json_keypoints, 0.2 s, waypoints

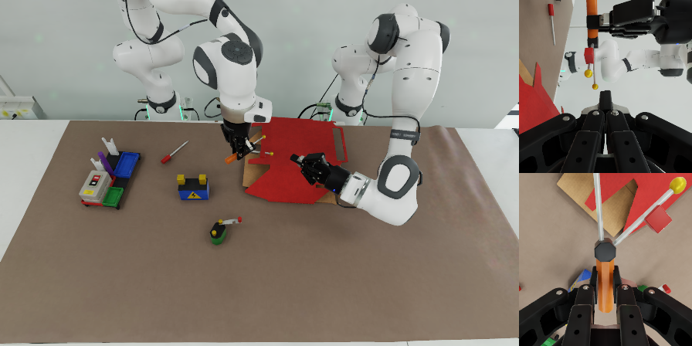R 455 -75 179, -1 -1 -100, 78 62 -1, 18. L 483 95 196, -57 -82 0, -2 2 100, 1. Camera 1059 -56 891, -60 5 -80, 3 100 4
{"right": {"points": [455.7, -74.0, 298.7, 439.6, -87.2, 179.0, 469.5, -63.3, 178.4]}, "left": {"points": [551.3, 193.2, 195.3, 482.8, 94.8, 205.9, 483.1, 94.5, 185.4]}}

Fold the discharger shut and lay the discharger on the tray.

{"right": {"points": [445.8, -108.6, 290.7, 433.1, -112.5, 171.0, 451.7, -103.9, 170.5]}, "left": {"points": [556.7, 204.3, 188.7, 484.0, 108.9, 199.0, 484.0, 108.9, 178.2]}}
